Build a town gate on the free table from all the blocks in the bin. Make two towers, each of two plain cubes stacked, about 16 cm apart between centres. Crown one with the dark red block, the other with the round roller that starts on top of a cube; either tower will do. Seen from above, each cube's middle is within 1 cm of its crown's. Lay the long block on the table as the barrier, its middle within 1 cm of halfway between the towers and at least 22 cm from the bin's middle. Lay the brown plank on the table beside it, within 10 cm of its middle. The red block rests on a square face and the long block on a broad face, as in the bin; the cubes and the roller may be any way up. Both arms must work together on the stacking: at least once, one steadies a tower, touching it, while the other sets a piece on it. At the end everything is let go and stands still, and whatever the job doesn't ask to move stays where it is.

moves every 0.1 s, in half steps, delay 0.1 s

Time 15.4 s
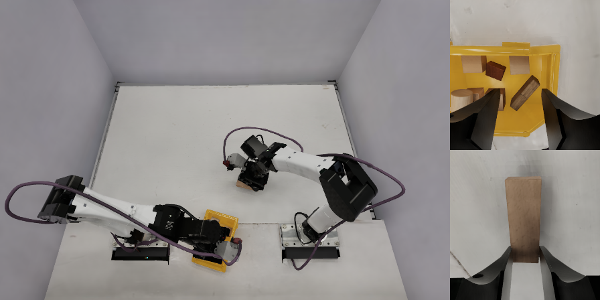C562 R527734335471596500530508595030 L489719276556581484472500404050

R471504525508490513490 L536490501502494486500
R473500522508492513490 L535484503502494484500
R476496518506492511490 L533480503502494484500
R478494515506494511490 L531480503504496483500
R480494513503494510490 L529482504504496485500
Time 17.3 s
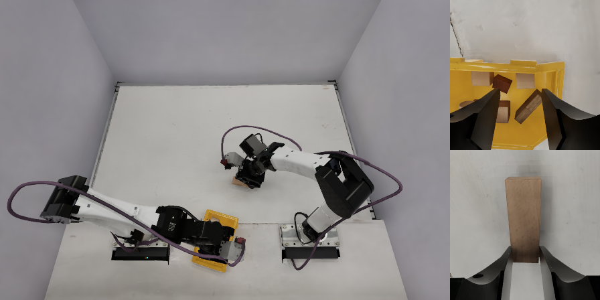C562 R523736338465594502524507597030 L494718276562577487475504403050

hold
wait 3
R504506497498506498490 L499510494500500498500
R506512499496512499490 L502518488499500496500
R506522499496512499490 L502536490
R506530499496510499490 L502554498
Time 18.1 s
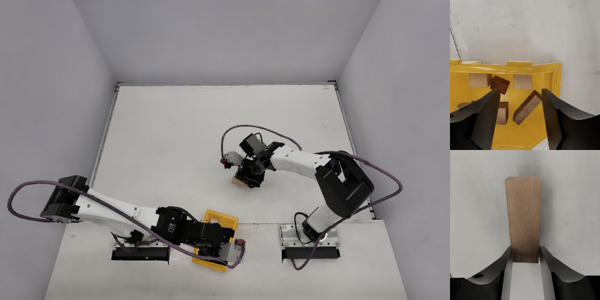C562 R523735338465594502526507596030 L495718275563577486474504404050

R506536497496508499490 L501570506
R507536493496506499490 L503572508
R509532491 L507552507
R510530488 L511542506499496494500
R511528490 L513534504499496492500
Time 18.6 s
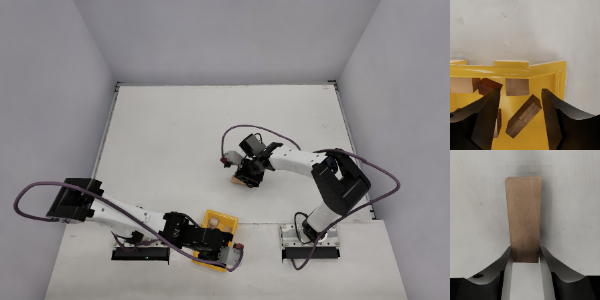C562 R522738339464593503528507596030 L493729274561578486473503404050

R512530488 L509534505499498494500
R512528486495502497490 L503536506
R512524486495502497490 L503530506
R512522486 L503528506
R512522486 L501524506
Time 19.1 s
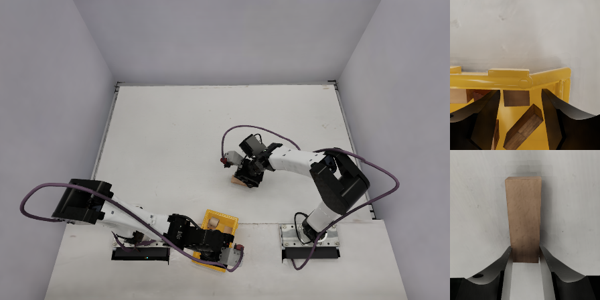C562 R522739340464593504528507596030 L495734274562577485473503404050

R512522486495502497490 L499526506
R512518486495502497490 L497526507
R507512491 L495528507
R502502498 L495524507
L495518507
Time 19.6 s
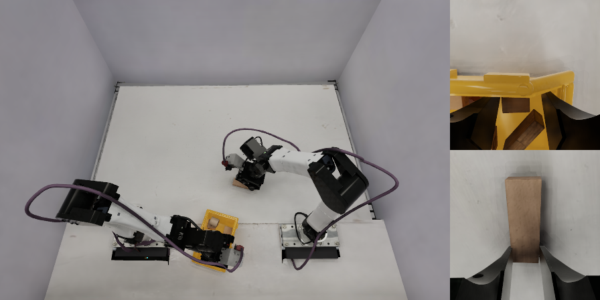C562 R523741338466594502529509595030 L495737274563576485473503404050

L497512507
L495512507
L493514507
L493514507
L493512507
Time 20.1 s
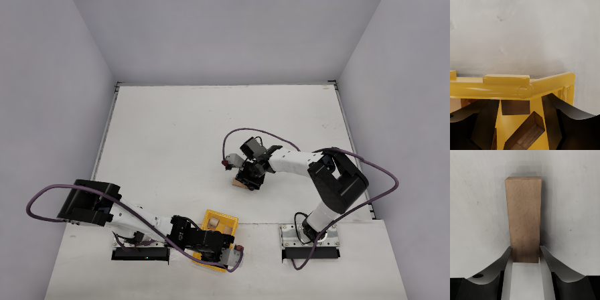C562 R523741338465594502529509595030 L495737274563576485473503404050

L495508505
L496504503
hold
hold
hold
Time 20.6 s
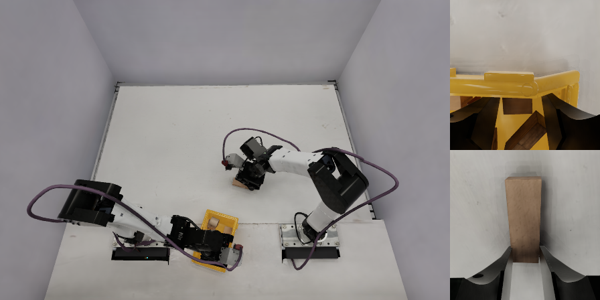C562 R523741338465594502529509595030 L495738275564576486474503403050

R500500500500500500515 L498502500502500502468
R500500500500500500515 L498502500500500502468
R500500500500500500514 L498502500500500502477
L498500500500500500488
L498500500502500500488
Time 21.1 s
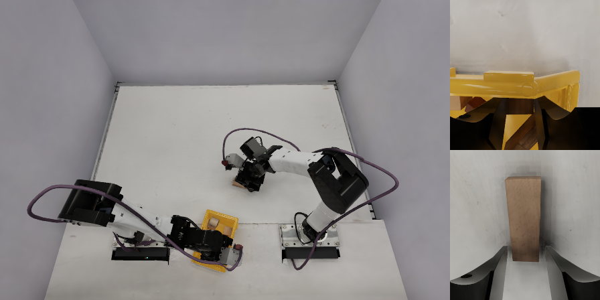C562 R523741338465594502529509595044 L495738275563576486474503403030

L498500500500500500488
hold
R502482498 L494484501
R502464498 L490470503500500502490
R502430498 L488444504
R496400501 L492420503
R497384490502502502484 L500400500
R506388471502506500484 L502392498
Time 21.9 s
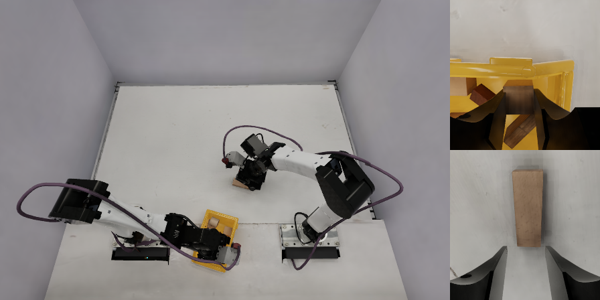C562 R523733338465594502529508595043 L493732275563576486474503403030

R523420438500510498488 L489398508
R528446419497512496500 L476404516
R525472436497512496500 L474434516501500506490
R532492429497516494500 L460448528501502506490
R533504426497518492500 L447460536501504506490
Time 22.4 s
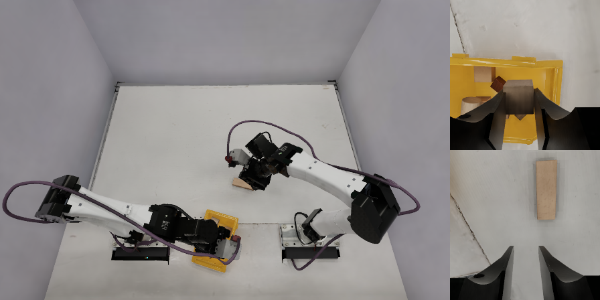C562 R525718329461592507534507594029 L492715277565575487476504403030

R529504413499520494500 L433468550499504506490
R523496414502520498500 L429470553
R515496423504524499500 L429482551498508500490
R512500431502524498500 L428500549499512504490
R507502440501526496500 L434512544497514507490
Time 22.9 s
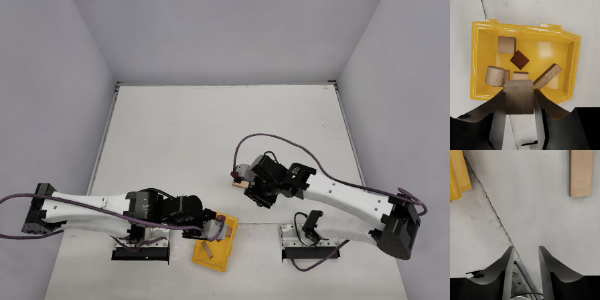C562 R528717313461591510539507592029 L482709289566574490480504402030

R502504445501526496500 L443516541495516509490
R497504450503526495500 L455512537495518505490
R495504454504526497500 L463510534494518503490
R490502457506528497500 L473508536494520501490
R484500460506528499500 L480506539494520501490
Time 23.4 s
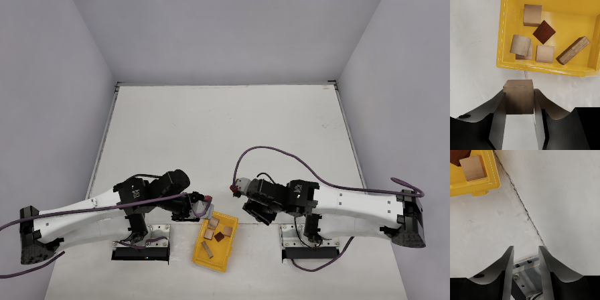C562 R526717300461591513546507588029 L473710302565576491482504402030

R478498459508528499500 L491504550494520499490
R470496462508528501500 L503494558495520495490
R454490462510530502500 L518484568499518490490
R440480462511530508500 L527482573500518488490
R421474461512532512500 L537484571500518488490
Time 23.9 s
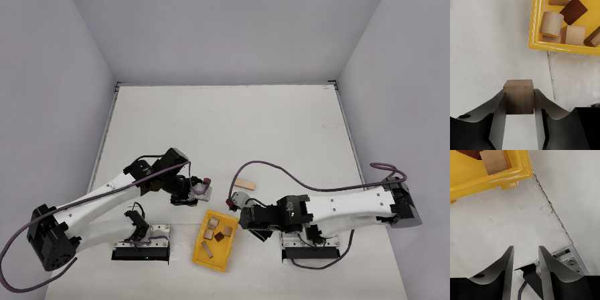C562 R523719289466593517554505584029 L470714316560579487480499402030

R415474462510532513500 L545484572500516488490
R406474469510534515500 L559482570502514486490
R401476474512532514500 L569480573502512486490
R399476485512530514500 L579482567502510486490
R395478489512528514500 L586482562502508488490
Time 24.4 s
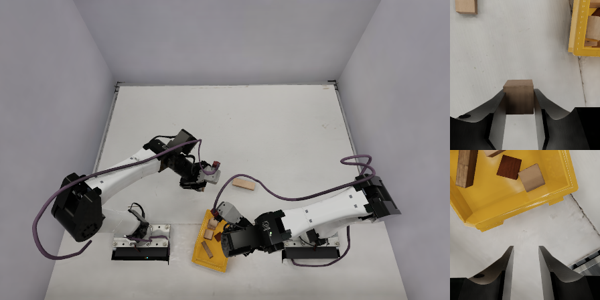C562 R509717280468592524565503576029 L477716330559579483476497403030

R395480502512528514500 L591486555500506488490
R394484508514528514500 L594488549500506488490
R396498507514524512500 L591504541499504490490
R400508509512522512500 L585516538497502490490
R427508511512518510500 L562510525497500492490
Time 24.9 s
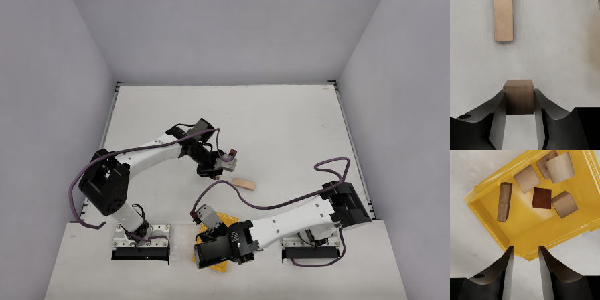C562 R491717277469590531575503566029 L491719341560578482473498404030

R443516513510514513500 L547518519499500492490
R454520515510512513500 L538518512499500492490
R456524515510510513500 L536522511501500492490
R464526516511508508500 L529524506499500492490
R474526516511506506500 L522522499497502494490
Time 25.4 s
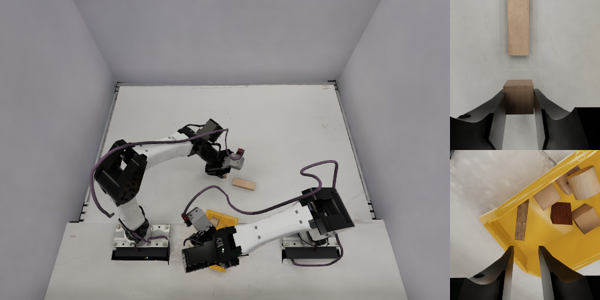C562 R483722276469589533578504562029 L497726346561577482473499404030

R482522517511506506500 L516520496497502494490
R487522518511506504500 L513518492495502497490
R493526519510504502500 L511520490495502497490
R495528519510504502500 L510518488495502497490
R497528519510504502500 L511518490495502497490
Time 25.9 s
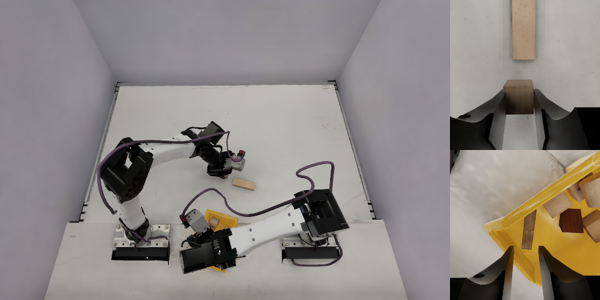C562 R481726276467588533579506561029 L498730347561577483473500404030

R497526519510504502500 L508518489495502497490
R494520517510504502500 L509512491495502497490
R494514517512504500500 L508506489495502497490
R496510517512504500500 L509500491495502497490
R497506519512504500500 L508500489495502497490
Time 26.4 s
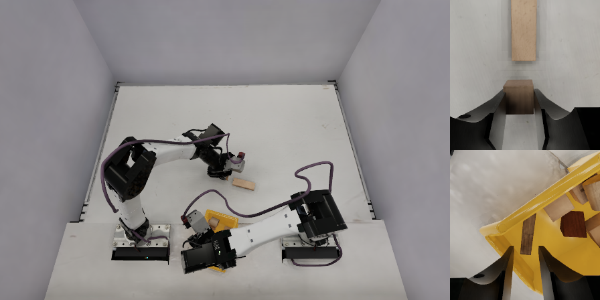C562 R481729276467588534579506561029 L498733347561577483473500404030

R496504517510504502500 L508500489495502497490
R496502517510504502500 L508500487493502497490
R496504515510502501500 L506500487493502497490
R498504512508502501500 L506500489493502497490
R499504508 L505498491
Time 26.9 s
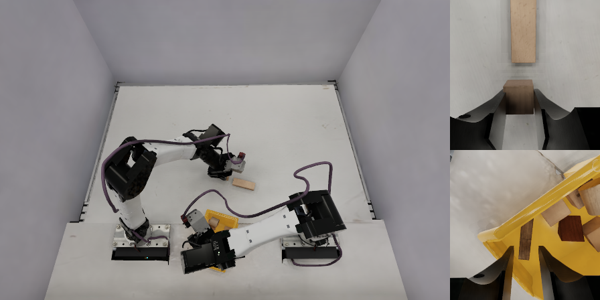C562 R481730278467587537580504560029 L499733346562576482473500404030

L503498493
L502498498
hold
hold
hold
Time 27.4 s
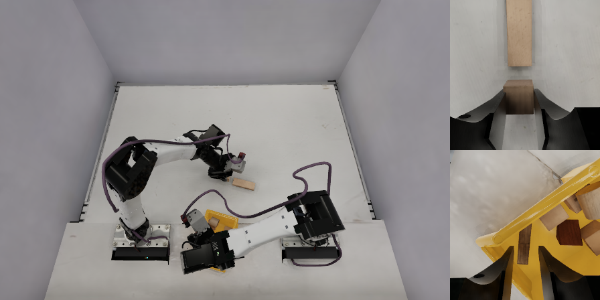C562 R480730278467586539580503560029 L499733345563575480472498404030

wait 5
R503504491498502498500 L494502501507500509490
R506508485497506496500 L490506499510502515490
R504516485498506498500 L490512501512502514490
R502524488 L491518505510502511490
R501530490 L491520509509500509490
R501532492 L492522511509500507490
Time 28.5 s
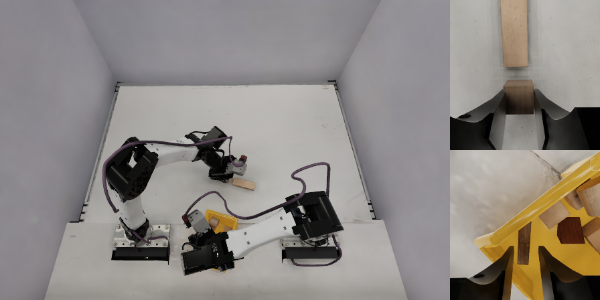C562 R481732278468586539582504558029 L499734344560578480471498404030

R501526492 L494520511509500505490
R499524492 L496518511509500503490
R497520492 L495520509509500503490
R497520492 L495518509509500503490
R499524492 L495520509509500503490
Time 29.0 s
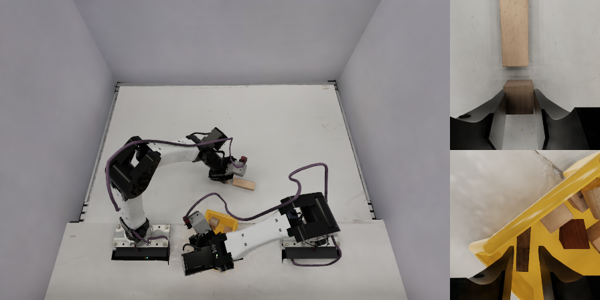C562 R481735278469586540582503557029 L499736344559578481471498404030

R499524492 L496518511509500503490
R501520492 L496516511509500503490
R501514492 L495512509509500503490
R499508492 L495510509509500503490
R499506492 L495508509509500503490
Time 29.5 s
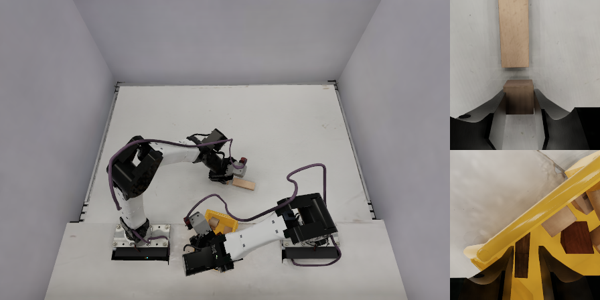C562 R481738278469586540582503557029 L499738344559578481471498404030

R501506492 L495508509509500503490
R501506494 L495506507507500503490
R499504496 L497504507507502503490
L499500504
hold
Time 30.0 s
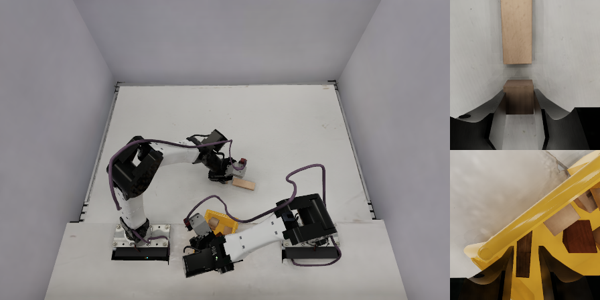C562 R481739277469586540582503557029 L498739345558580483472500404030

hold
hold
hold
hold
R500500498500500500476 L500498502500498500518
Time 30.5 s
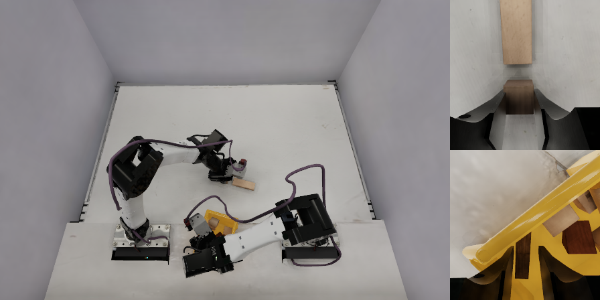C562 R481739277469586540582503557029 L498739345558580483471501404030

R500500498500500500476 L500498502500498500518
R498498498500500500485 L502498500500498498515
R498498500498500500491 L502496500
R498498500498500500491 L504496497
R498498500500500500491 L501498496
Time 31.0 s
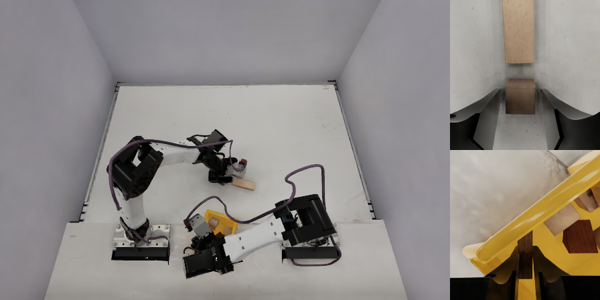C562 R481739277469586540582503557015 L498739346557580484471502404047

L501498496
R504480499 L499480494496500499500
R510462499 L499462494
R514426498 L499428496
R514392496 L502394498
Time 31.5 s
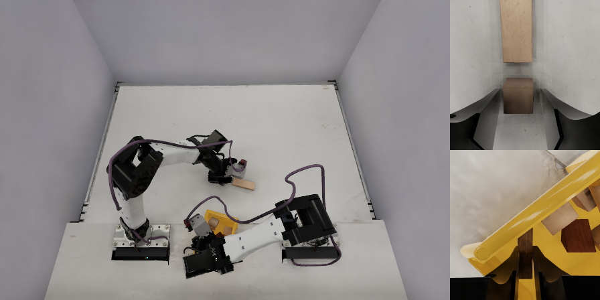C562 R482739277471587540582501557015 L497739345557581484471501404047

R505360495 L490378501500498500494
R504348497 L469382497498498502494
R529366508498496500490 L439418483495498509495
R555390516499494494490 L422446477494498513500
R563424517501492492490 L429470482496500513500
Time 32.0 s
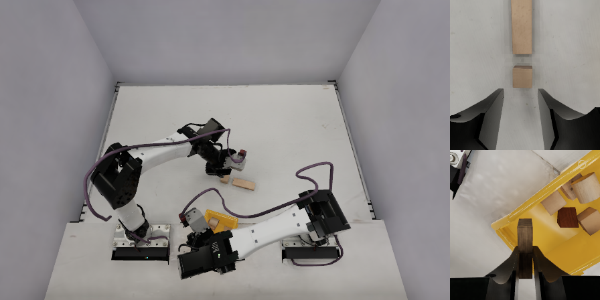C562 R481717276467586539582505558015 L496720345558580486472504404041

R572444524501488494490 L422482481498500514500
R575458525502484498490 L414492477500502516500
R590476531502482498490 L399498475501502518500
R600490534501478496490 L393496475503502518500
R597502538501478496490 L395496473505502518500
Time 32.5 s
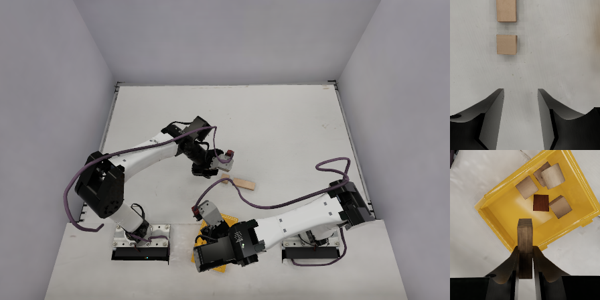C562 R493708279465586536578505563015 L483716343554583487473503404041

R591510541502478498490 L396500469505504519500
R581514544502476500490 L399500460505504519500
R574514546502474502490 L402500456505504521500
R564512551502474502490 L411500443505502521500
R559514554502474502490 L417500433503502522500
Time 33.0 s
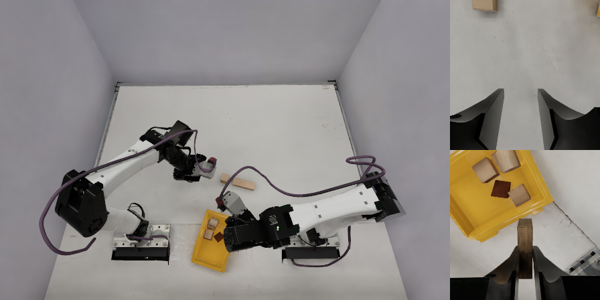C562 R511710287463587533571503570015 L467715337548587492473506404041

R551516555502474502490 L428500424503502520500
R544518554500472500490 L437502418505502519500
R536518551500472500490 L451504414503500520500
R530516550500472502490 L463504413503498520500
R523518547502472502490 L472504423501492522500
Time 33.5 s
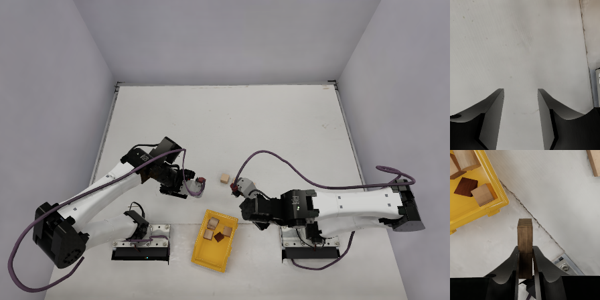C562 R521712299461587530566504575015 L458713324543590498469512406041

R519516546503470504490 L480506432499490522500
R515514544503470504490 L487506443499486522500
R513514547503470504490 L493508451499484522500
R509514547503470506490 L499508454501482522500
R505514550503470506490 L504506457501482520500
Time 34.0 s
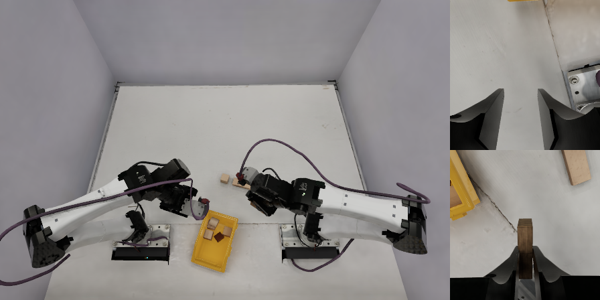C562 R527715310460588526560504580015 L459713311537593499465513407041

R500514553503470506490 L512504460503482522500
R496516557503468506490 L521500465505482519500
R491516562503466508490 L537496464507482521500
R486514569503466510490 L552490466509482517500
R475508577506464511490 L561488465509482517500
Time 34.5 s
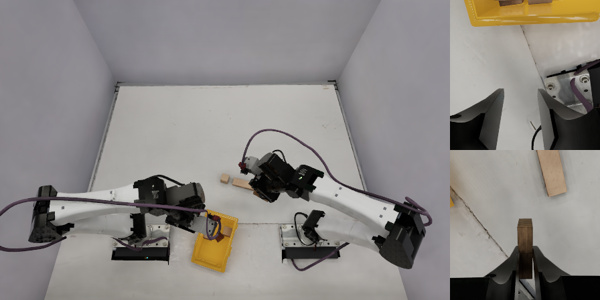C562 R531719321460589521554504584015 L463714300525597499464509407041

R464498586508462515490 L563490464508482515500
R449490595511462517490 L568498466508482513500
R442486598513464518490 L572502465510484511500
R439492594513466518490 L568518468510486511500
R443496589513468516490 L562530468510488511500
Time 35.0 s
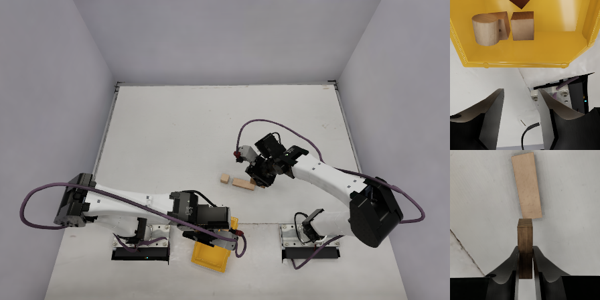C562 R528724336458590513542507591015 L475716291512599502466506406041

R455494567512474514490 L544524483507490507500
R460500559510478515490 L531528493507490503500
R467502547510480515490 L524528500506492499500
R467506549508482515490 L522532501506494497500
R470502543508484513490 L516534502506496499500
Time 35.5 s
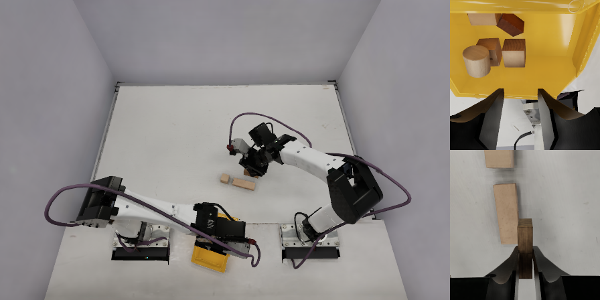C562 R523728346455589509532506595015 L482722286508600503469506405041

R473500534508488513490 L507536505506496501500
R474498526508490513490 L503532508507496503500
R477500522508492513490 L501528508507496503500
R481504519506492513490 L499526508507498503500
R482506517506492511490 L497526509507498503500
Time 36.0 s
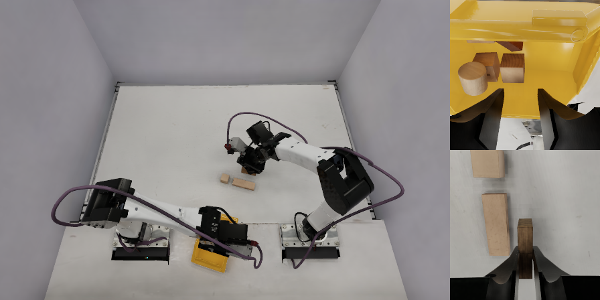C562 R521731350454589508528506596015 L484727286508600503470506405041

R484508515506492511490 L497526509507498503500
R485510510503494510490 L498526510507498503500
R487506506503494510490 L498520510507498503500
R490502501501494510490 L497512509507498503500
R492500499501494510490 L497508509507498503500
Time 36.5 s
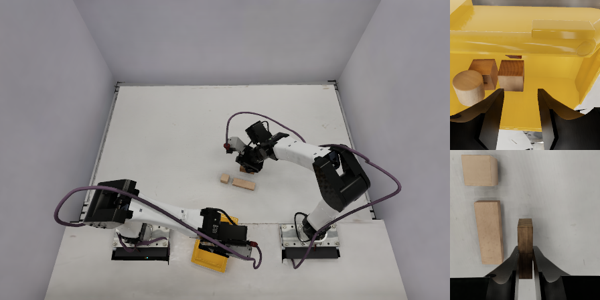C562 R520733352453588510528504596015 L484730286509600504470506405041

R493500497501494508490 L497506509507498503500
R495500497501494508490 L495506509505498503500
R495502497499494508490 L493506509505498505500
R497500496499496506490 L495506509505498505500
R496498499 L495504507505498503500
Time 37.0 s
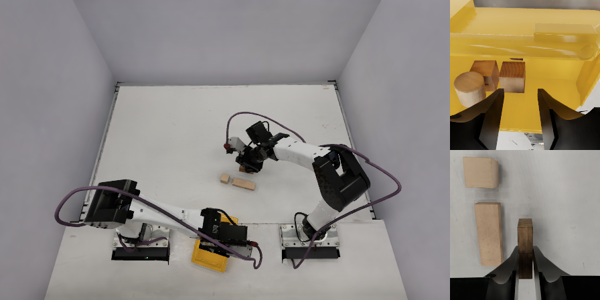C562 R519733352451587509526505596015 L484731286509600504470507405041

R496498499 L497502505
L498498502
hold
hold
hold
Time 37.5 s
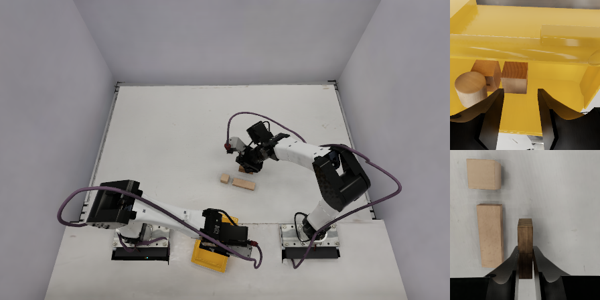C562 R519733352449586508525505597015 L484732287508600506471508405041

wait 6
R504508499503504493490 L494498503498498500500
R506514497504506485490 L493500507498494500500
R506524499504506485490 L495502507498494500500
R504526499502506490490 L497504505
R504530501501506494490 L501504504
R506530501499506494490 L501506504
R503528504499504496490 L505504503
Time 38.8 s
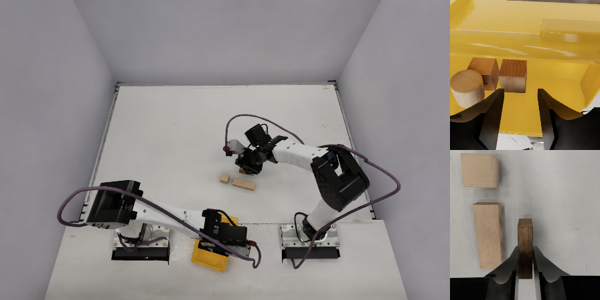C562 R519736351453588510526502597015 L482732287506600507472508404041

R501524504 L507502503
R501524504 L509500503
R503524504 L510500502
R503520504 L510500502
R502516502 L510500502
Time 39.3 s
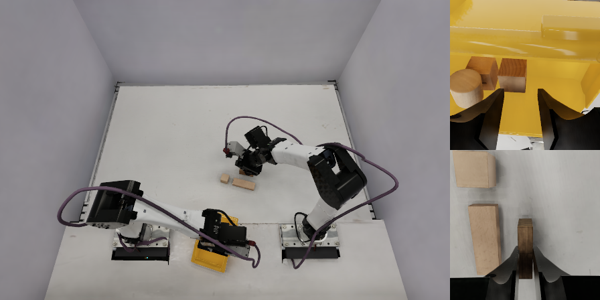C562 R519738351453588511526502596015 L482733287505600507472508404041

R502512502 L508500501
R502512502 L506500499
R502510502499504496490 L504500497
R502510502499504496490
R502510500
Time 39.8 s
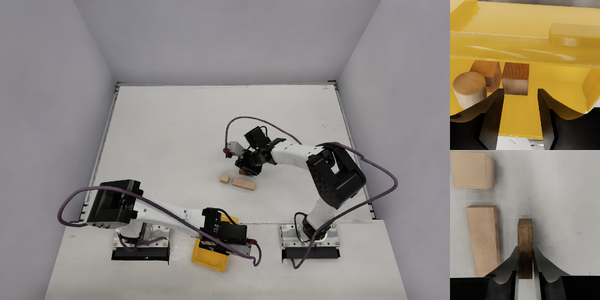C562 R519739352453588511527502596015 L483733288507600506473508404041

R502508500
R500504498
hold
hold
hold
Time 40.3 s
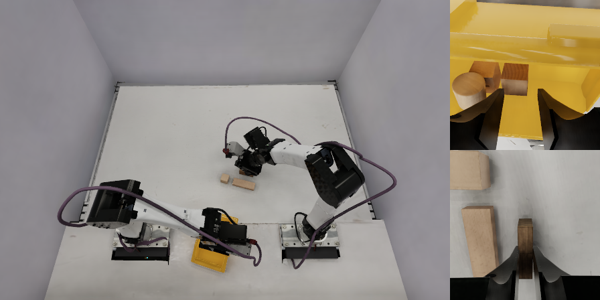C562 R520740352455588512528502596015 L483733288507600506473508404041

hold
hold
L498500500500500500510
L498500500500500500510
L498500500500500500508
L500502500
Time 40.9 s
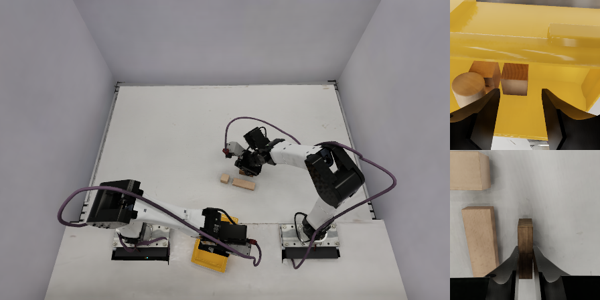C562 R520740352455588512528501596015 L483733288507600506473508404050

L500506500
L500512500
L500514500
L502516500
L504516499
L504514499
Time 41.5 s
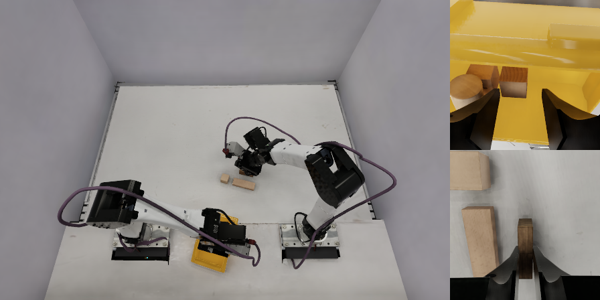C562 R520740352455588512528501596015 L482734288507600506473508404051

L502512500
L502510500
L500510500
L500510500
L498510500
